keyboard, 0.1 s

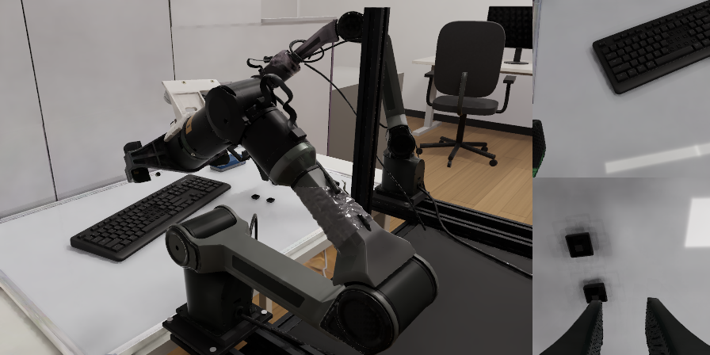R 5 407 1070, 10 99 -7, 63 -1 77, 24. L -153 227 631, -56 55 62, 76 5 64, 100. Camera 480, 0 36 93, 100 0 0

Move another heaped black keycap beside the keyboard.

R> d3 w14 e2 x1
